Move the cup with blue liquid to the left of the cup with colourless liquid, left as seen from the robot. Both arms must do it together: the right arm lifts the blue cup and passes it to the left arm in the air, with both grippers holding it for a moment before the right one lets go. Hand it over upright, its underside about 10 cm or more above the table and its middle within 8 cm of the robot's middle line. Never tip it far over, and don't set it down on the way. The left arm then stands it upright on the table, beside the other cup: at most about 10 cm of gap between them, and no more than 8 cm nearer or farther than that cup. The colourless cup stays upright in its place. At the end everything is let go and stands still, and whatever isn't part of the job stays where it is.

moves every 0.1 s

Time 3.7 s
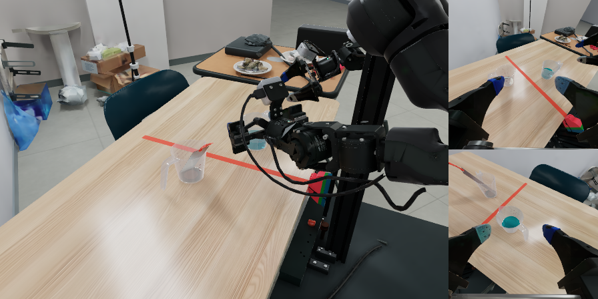C534 R538597471412547498492489599094e631556451 L510585407457526587589497545094e573554331

R502504500501505501482
R504509499502510502482
R506518496503518503472
R509524496504524504481
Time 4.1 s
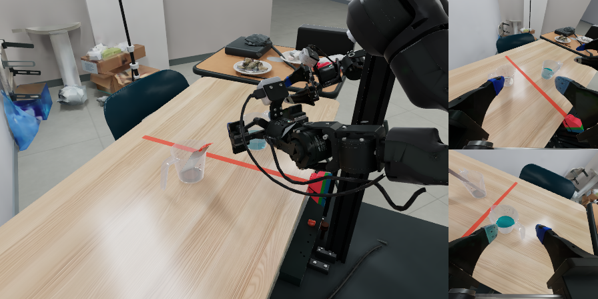C534 R538599473411544512505483598069e631557445 L510585407457526587589497545094e573554331

R511531494504528505472
R512534495505530505481
R509537496504529505481
R506537498504527504489
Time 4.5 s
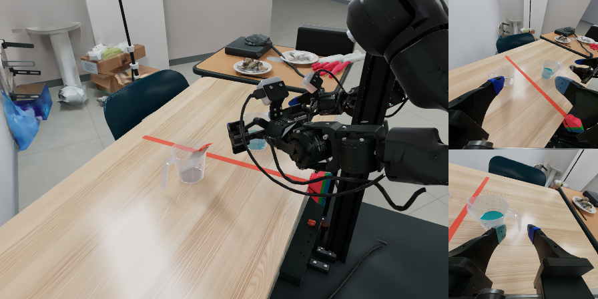C534 R542613473423532555549476584036e623563427 L510585407457526587589497545094e573554331

R501532501503518502494e474518498
R496527502501510501500e482516513
R497513504501503500500
R500506500
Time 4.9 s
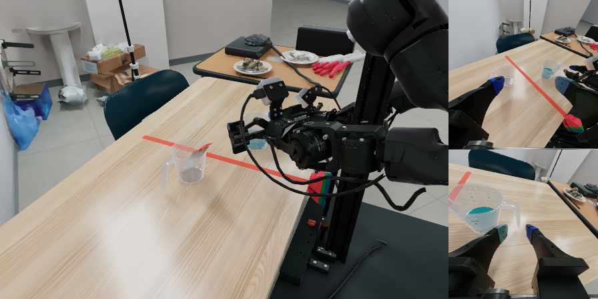C534 R541621474430530565560476576033e615568427 L510585407457526587589497545094e573554331

R502502499
R502501499
R502501499
R502501498
R501501498
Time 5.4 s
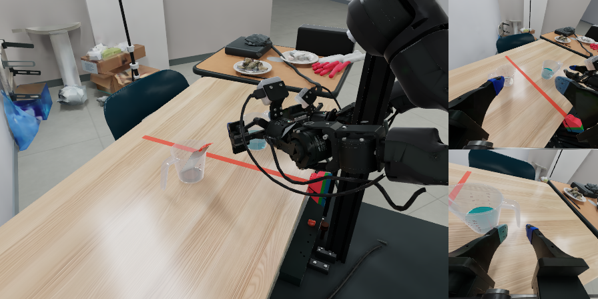C534 R541621474430530565560476576033e615569427 L510585407457526587589497545094e573554331

hold
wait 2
R495505506500501500500
R489509512501502500500
R483510518
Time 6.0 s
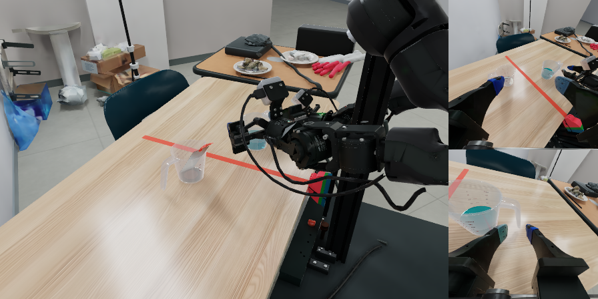C534 R539623477431530566561475575033e612570429 L510585407457526587589497545094e573554330

R482510520500502500500e482512520
R485507517e486509520 Le494496495
R487505512 Le493496494
R493504506501500500468
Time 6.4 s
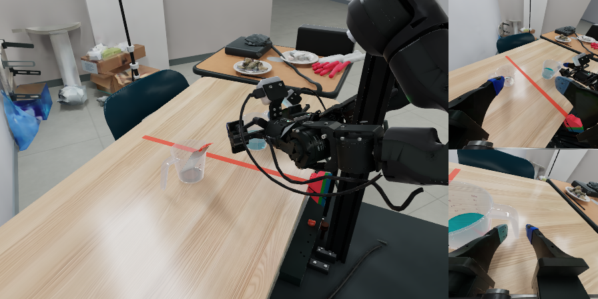C534 R533626482432530567562476574026e607573435 L510585407457526587589498545094e572553329

R498502502500500500468
R500500501500500500482
R499499501500500500490
R499499501500500500490
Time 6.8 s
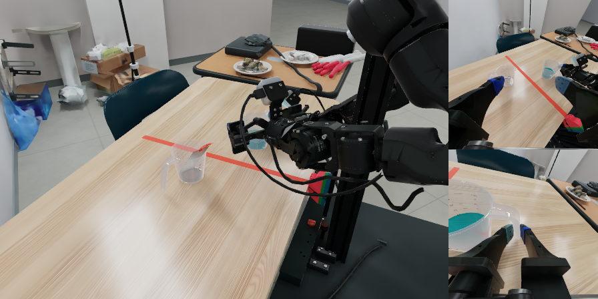C534 R533626483432530567562475574011e606574435 L510585407457526587589498545094e572553329

R499499501500500500490
R498490500 L499499502499502500500
R497481499 L497498504498503500500
R488463495501495501490 L495497507497505500500
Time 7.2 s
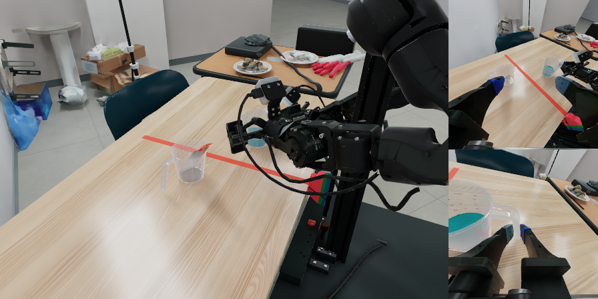C534 R533623482433533566562475575011e609573435 L509585407460529587590497543094e569553329

R481451491501492502490 L494494510498507500500
R468445485502483503490 L491492513496510501500
R459448478501475503490 L490492515495512501500e461501495
R454453475501470503490 L487491517494513501500e454499496
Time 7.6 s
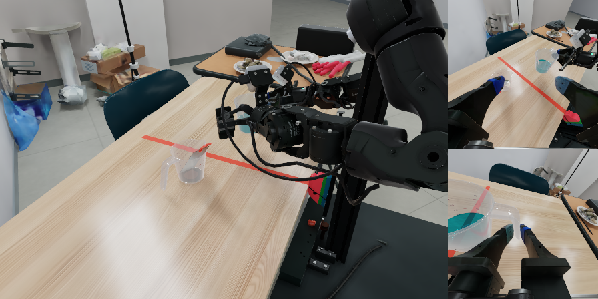C534 R521605475418533546540475588011e614571442 L507582413473533590596498529094e558555328

R451456475501469503490 L487493517493514501500
R452457475501469503490 L486492516494514502500
R453457474501468503490 L487492514494512501500
R455460476501470503490 L488493511495510501500e465494506
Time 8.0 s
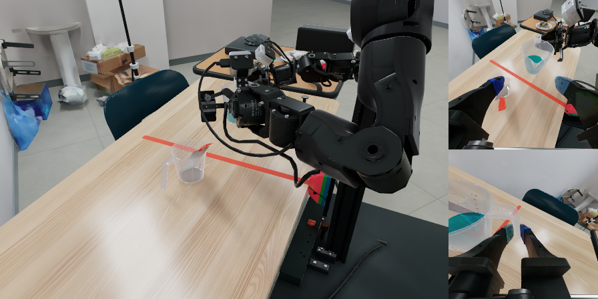C534 R502590464405532505497476597011e606571456 L503580420490541591599499512094e542556330

R458463479501473502490 L490494510496508501500e469492505
R470474485501481501490 L492497507496506501500
R479482491501487501490 L494497506497505501500
R490492495500493500490 L496498503
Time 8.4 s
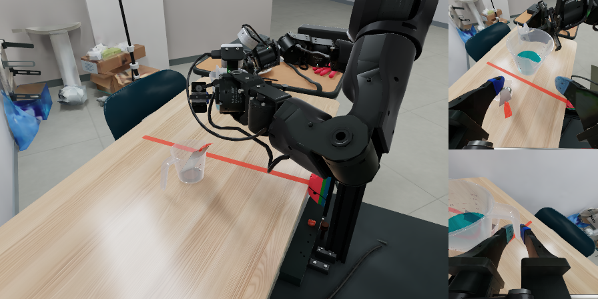C534 R491581458407531482473474593011e595571464 L500579422497546589600500504094e534554332

R496496499 L498498501e496496500
Le497496498
L498499500
L498498501
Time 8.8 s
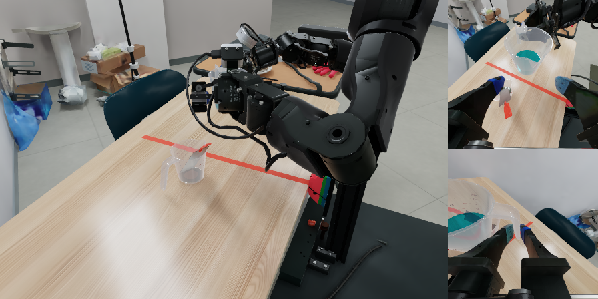C534 R491581458407531481472474593011e594571465 L501579422498546589600500503094e534553332

L498498501
hold
hold
hold
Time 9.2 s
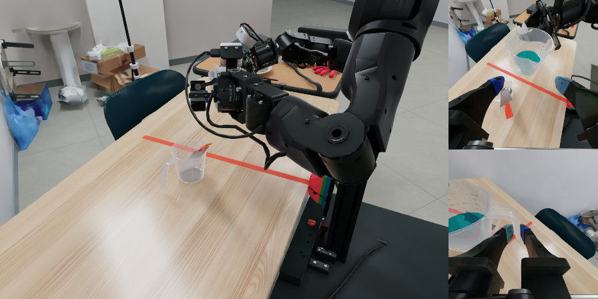C534 R491580458407531481472475593011e594571465 L500579422498546589600500503094e533554333

hold
L500502508
L500504515
L500506527
L499509534501499501500
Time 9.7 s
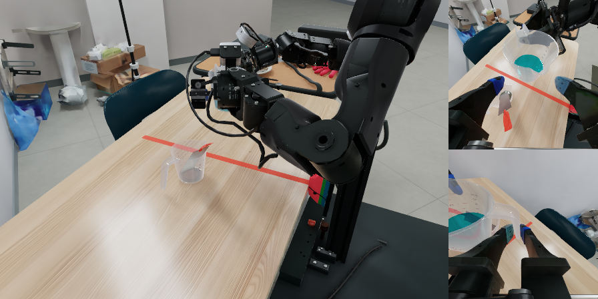C534 R491580458407531481472475593011e594571465 L500580430497545589600500503094e531558338

L500508533e489513524
L500507526e488507518
L498506517
L500504514
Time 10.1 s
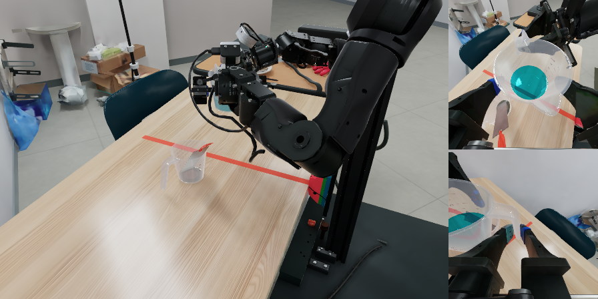C534 R491580458407531481472475593011e594571465 L500583440496544590600500504094e528562345

L500503507500500500460
L500500503500500500460
L500500500499501500460
L500500500499501500460
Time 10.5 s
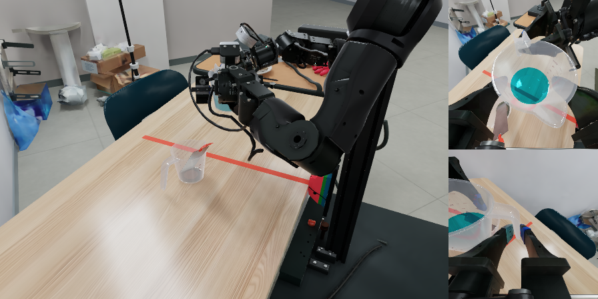C534 R491580458407531481472475593011e594571465 L499583441496545589600500504082e528563347

L500501500500500500460
hold
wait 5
R500500500500500500522
R500500500500500500522
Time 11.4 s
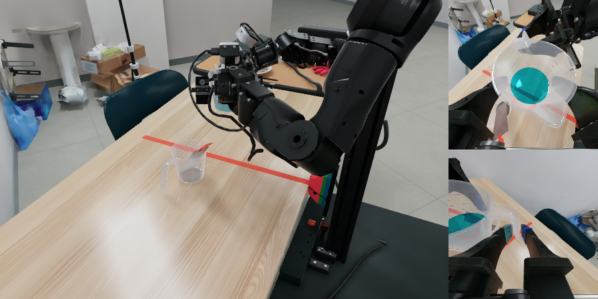C534 R491580458407531481472475593022e594571465 L499584441496545589600500504082e528563347

R500501500500500500517
L501498501
L501497501
L501497501
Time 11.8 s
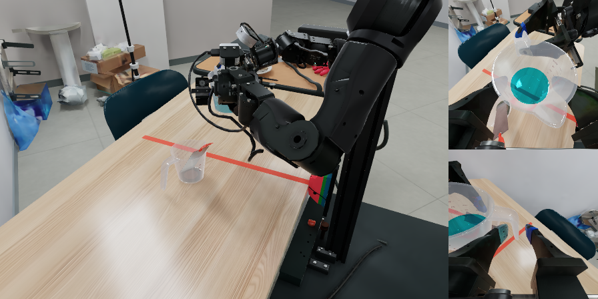C534 R491580458407530480472475593031e594571465 L499584441496546589600500504082e528563347

hold
R508498502
R516496504
R527492507
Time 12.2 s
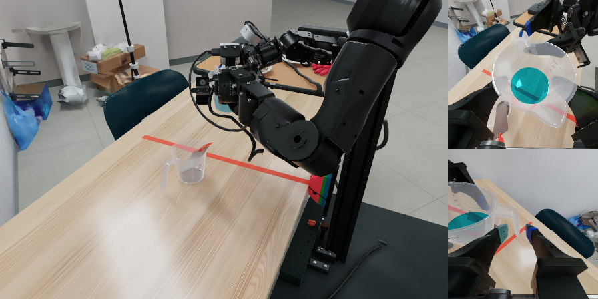C534 R495579459407530480472475593031e598570466 L500584441496545589600500504082e528563347

R534489508
R530490507 L492500493499497500490
R523492505 L486500487499494500490e498491489
R512495503 L471501474499486501490e502487481
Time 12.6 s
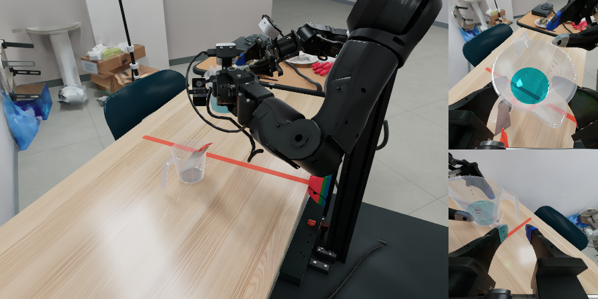C534 R505576461407531480472475593031e608566467 L497583439493545589600500508082e528562345

R504498501 L463501465499482501490
L457502458499479500490
L452500455499477500490
L451501452498476500490
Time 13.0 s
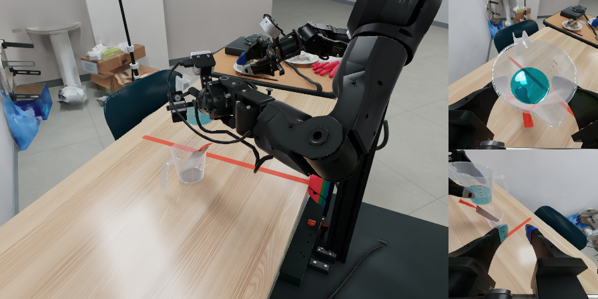C534 R506575461407531480472475593031e608566467 L479583421466546582592500539082e530556337

L451502451498476501490
L452505452498476501490
L452508452498475500490
L456521453499475500490
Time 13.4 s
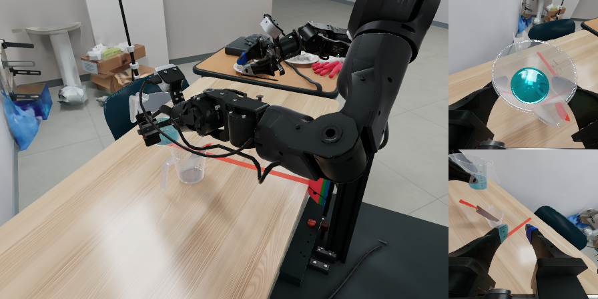C534 R506575461407531480472475593031e609566467 L460586403440546565574501567082e532555334

L461531455499476500490e506517511
L475550465498480499490e508524518
L484557472499482499490
L496564482499487498490
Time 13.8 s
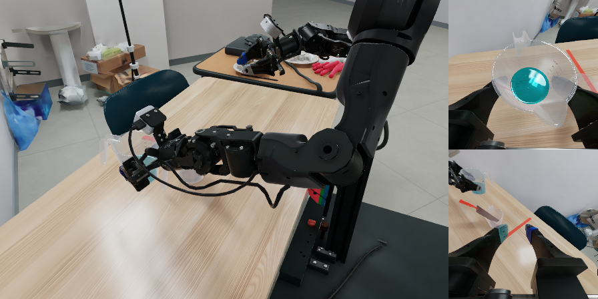C534 R506575461407531480472475593031e609566467 L451604390425546547553502584082e534562341

L503566488499490498490
L504553494499493499490
L504542495498495499490
L501528497499497500490
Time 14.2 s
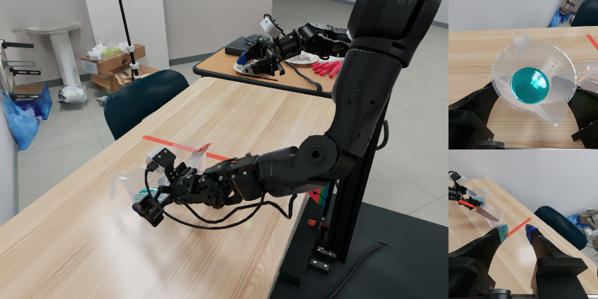C534 R506575461407531480472474593031e609566467 L453624389421547540546501589082e535569350

L501521497
L500514498499499500490
L500511499
L499505501
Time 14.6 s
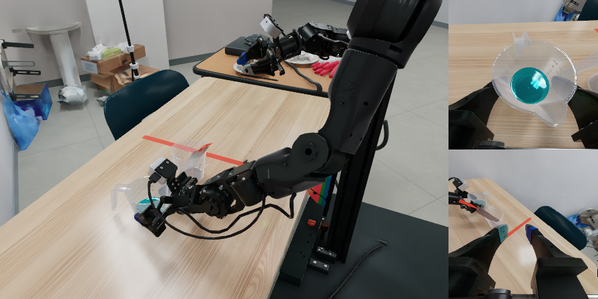C534 R506575461407531480472474593031e609566467 L453629388420547538544502590082e534570354

L499503500
L500502500
hold
L501502500
L501502500
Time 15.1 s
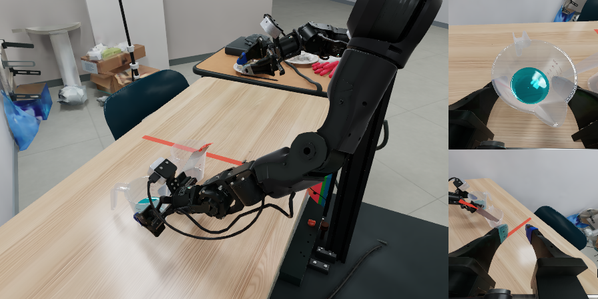C534 R506575461407531480472474593031e609566467 L453629388420547538544502590082e534570355

L501501500499500500514
L500501500499499500513
L501501500500499500511
hold
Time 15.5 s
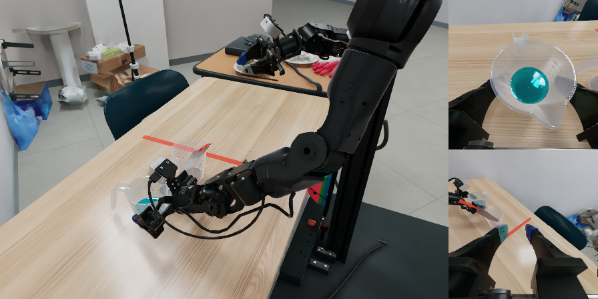C534 R506575461407531480472474593031e609566467 L453630388420547538544502590093e534570355

hold
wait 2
L506498496
L513496493
L526492486
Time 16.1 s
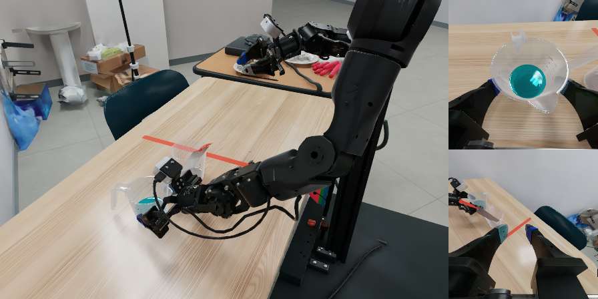C534 R506575461407531480472474593031e609566467 L457628387420546538544502590093e538570351

L534487482
L534478484
L530470488
L519471493
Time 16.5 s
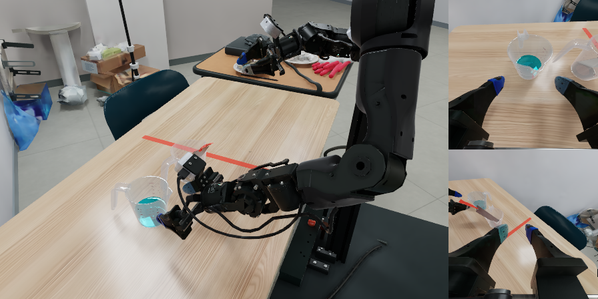C534 R506575461407531480472474593031e609566467 L469620380420547537543503590093e548565338

L512479497
L505489499
L502496499
hold
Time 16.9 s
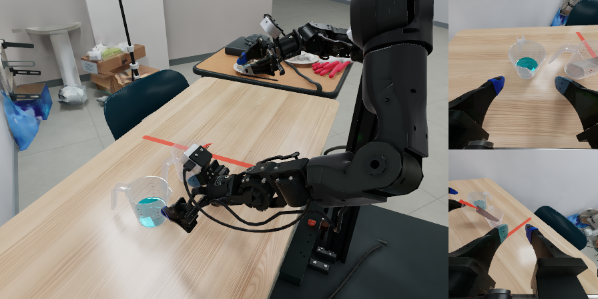C534 R506575461407531480472474593031e609566467 L471616380420546538544502590093e550562334

L500500498
L500500498
L500500498
hold
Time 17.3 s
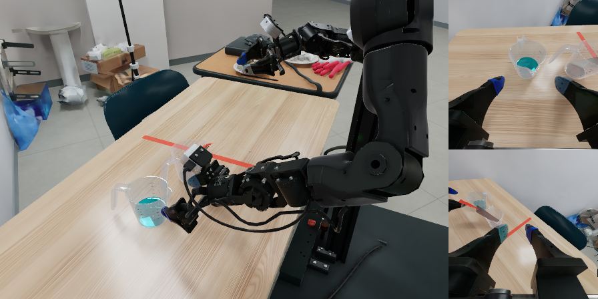C534 R506575461407531480472474593031e609566467 L471616380420546538544502590093e550562334

hold
hold
hold
hold
